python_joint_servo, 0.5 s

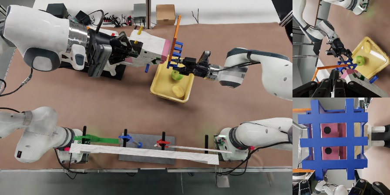R joints 7 -17 20 -159 129 108 -59, 369 -137 341, 25 97 1, 0 1 -100, 64. L joints -103 -46 34 -134 22 147 81, 260 63 584, 19 -77 -61, -31 54 -78, 0. Camera -85 10 1040, 35 2 -94, 0 -100 -2
right.servo_j([0.127, -0.297, 0.344, -2.782, 2.249, 1.882, -1.022])
right.gripper.move(0.064)
left.servo_j([-1.793, -0.811, 0.587, -2.330, 0.383, 2.568, 1.416])
left.gripper.move(0.000)

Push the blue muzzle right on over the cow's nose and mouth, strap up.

right.servo_j([0.136, -0.280, 0.360, -2.760, 2.267, 1.909, -1.028])
right.gripper.move(0.024)
